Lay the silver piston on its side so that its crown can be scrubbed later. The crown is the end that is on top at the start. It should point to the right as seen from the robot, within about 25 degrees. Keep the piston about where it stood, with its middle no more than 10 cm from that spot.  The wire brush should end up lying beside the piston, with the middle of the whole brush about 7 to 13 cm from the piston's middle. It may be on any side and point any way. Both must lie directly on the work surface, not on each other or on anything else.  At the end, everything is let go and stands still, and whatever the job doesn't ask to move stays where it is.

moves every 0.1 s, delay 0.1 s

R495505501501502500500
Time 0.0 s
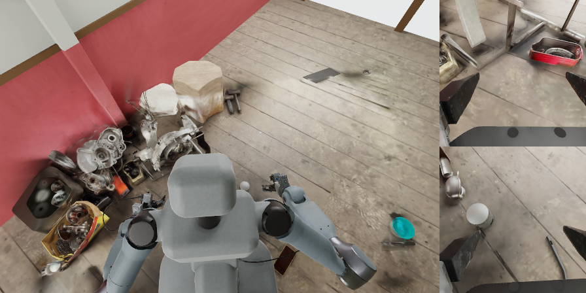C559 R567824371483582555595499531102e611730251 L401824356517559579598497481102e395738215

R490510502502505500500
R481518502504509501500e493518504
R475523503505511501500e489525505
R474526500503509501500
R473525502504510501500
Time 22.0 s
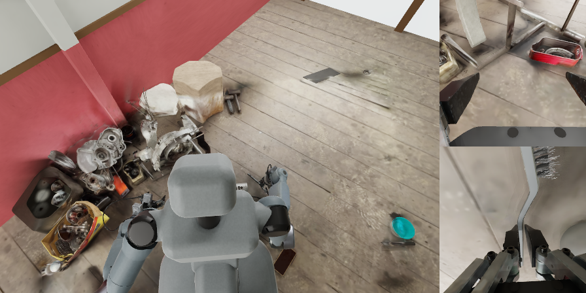C559 R557874391475594525429500430010e563781286 L401824356517559579598497481102e395738215

R495502505e505499504
R497503504e507498503
R500505502
R499505502500499499491
R498504504
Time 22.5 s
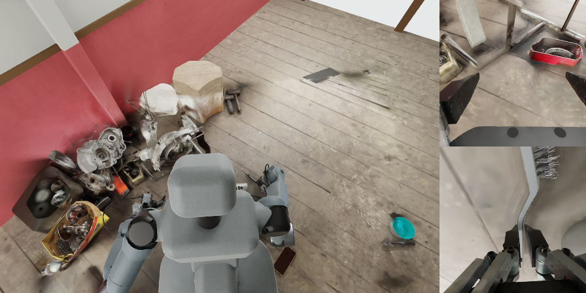C559 R555877392475594524429500429010e563781288 L401824356517559579598497481102e395738215

R497504504
R497503503
R499503502
R500503502e506498503
R500502501e506498502
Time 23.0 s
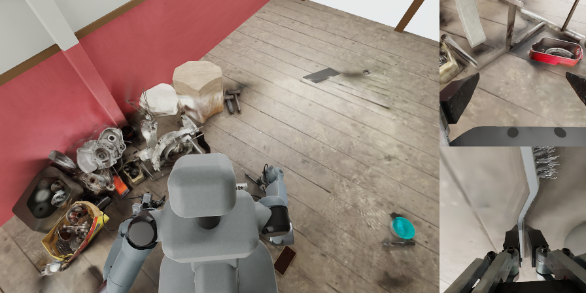C559 R554878393475594525429500429010e563782289 L401824356517559579598497481102e395738215

R502500500
R503500501
R502500501
R502500501
R502499501
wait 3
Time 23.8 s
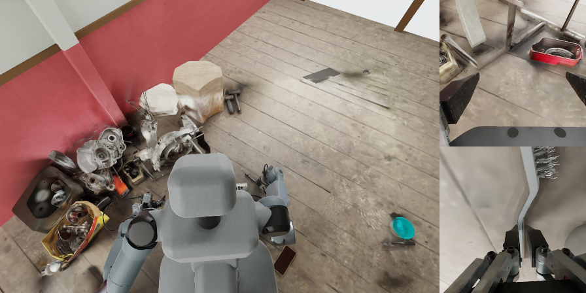C559 R554879393475594525430500429010e564781289 L401824356517559579598497481102e395738215

hold
R500500500500500500522
R500500500500500500522
R500500500500500500518
R500500500500500500506
hold
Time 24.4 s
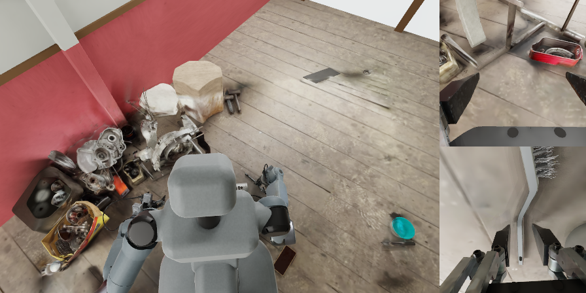C559 R554878394475594525430500429030e564781289 L401824356517559579598497481102e395738215

hold
hold
R500493500
R500485500
R500468500500499500515
R500456499500499500515
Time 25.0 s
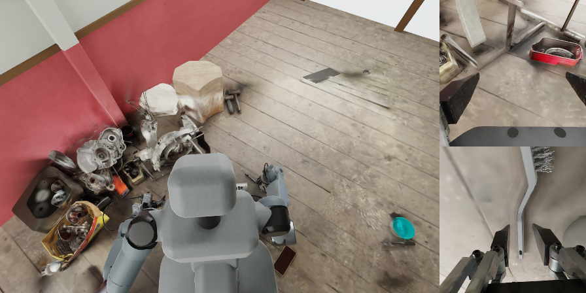C559 R554874393475594524430500429032e565781288 L401824356517559579598497481102e395738215

R500449502501499500527
R499449501501500500519
R500462501501500500512e503499495
R500474501e498501497
R498488499
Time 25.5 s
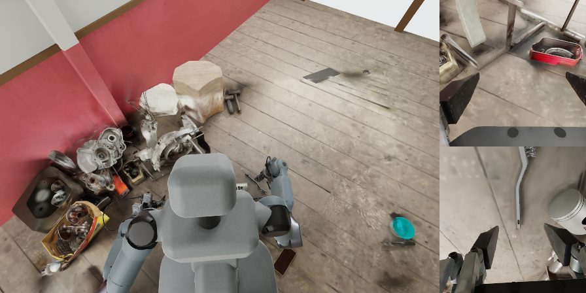C559 R554853394475594524430500429060e571779286 L401824356517559579598497481102e395738215

R499496499
R499501498
R499501498
R499501498
R499501498
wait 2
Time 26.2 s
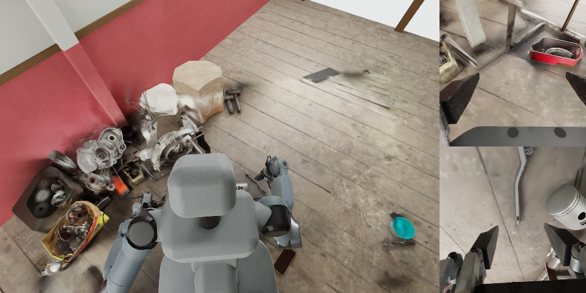C559 R554851394475594524430500429060e570779285 L401824356517559579598497481102e395738215

hold
hold
hold
hold
hold
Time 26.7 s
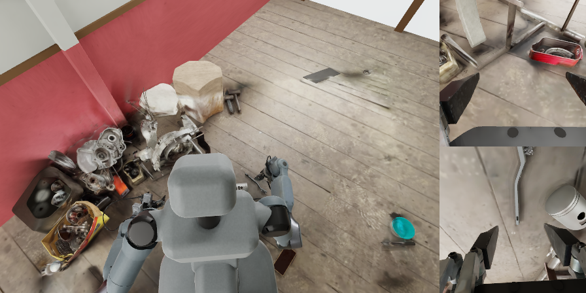C559 R554851393475594524430500429060e570779285 L401824356517559579598497481102e395738215

hold
hold
hold
hold
hold
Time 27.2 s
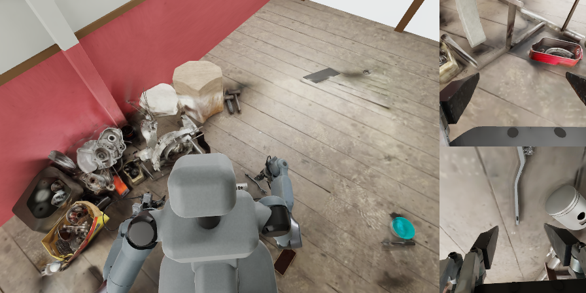C559 R554851393475594524430500429060e570779285 L401824356517559579598497481102e395738215

done
